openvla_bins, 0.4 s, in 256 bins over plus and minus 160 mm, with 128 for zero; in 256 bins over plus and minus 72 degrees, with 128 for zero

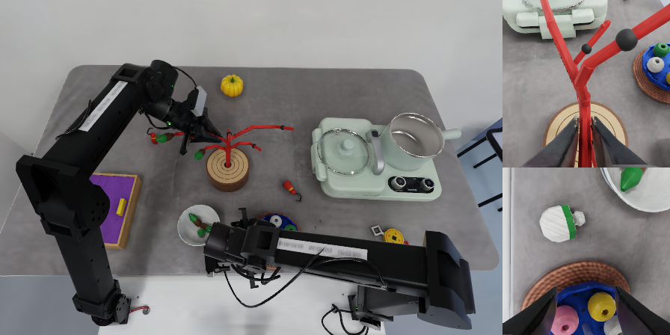R -13 189 668, -10 20 98, -13 -97 19, 45. L -87 -76 683, 74 38 56, -10 88 -47, 8. Camera 770, 4 -46 -89

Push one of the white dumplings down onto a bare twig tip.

144 131 128 126 114 66 126 128 128 128 127 128 128 0
